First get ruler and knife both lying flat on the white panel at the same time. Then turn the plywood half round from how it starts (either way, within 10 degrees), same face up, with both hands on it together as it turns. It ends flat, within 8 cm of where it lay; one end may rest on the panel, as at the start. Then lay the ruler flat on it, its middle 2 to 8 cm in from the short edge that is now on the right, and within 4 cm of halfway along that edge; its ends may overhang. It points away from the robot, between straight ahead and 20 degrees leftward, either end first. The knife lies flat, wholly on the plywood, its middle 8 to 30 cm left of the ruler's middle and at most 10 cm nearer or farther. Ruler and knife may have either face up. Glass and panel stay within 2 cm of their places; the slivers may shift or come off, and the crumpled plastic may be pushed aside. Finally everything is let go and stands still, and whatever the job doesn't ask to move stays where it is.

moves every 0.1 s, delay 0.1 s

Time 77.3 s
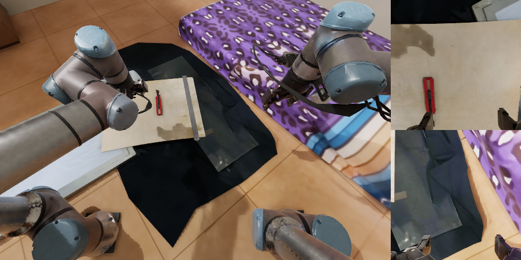C564 R577625332500600500599500517087 L434639355491597524402496482087

hold
hold
hold
hold
hold
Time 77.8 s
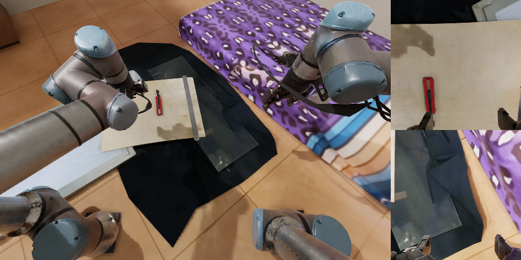C564 R577625332500600500599500517087 L434639355491597524402496482087

done
